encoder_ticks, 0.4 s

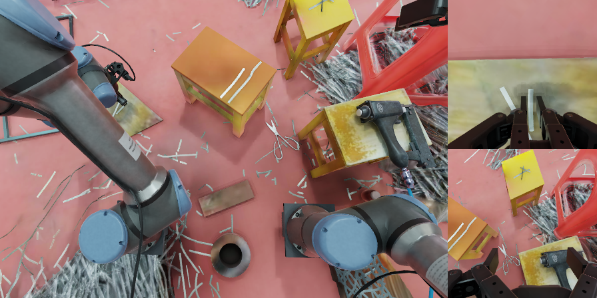R joints -73 -55 -111 -77 81 14, 377 -338 615, 48 -2 -88, -1 -100 2, 88. L joints -55 -132 -118 -20 90 74, 501 456 37, 0 0 -100, -65 -76 0, 15. Camera 80 -9 940, 23 2 -97, 2 -100 -2
1219,1428,786,1170,2969,2208,88,1419,545,708,1820,3073,2889,15

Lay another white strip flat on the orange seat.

1219,1428,786,1170,2969,2208,88,1419,530,710,1833,3073,2891,14
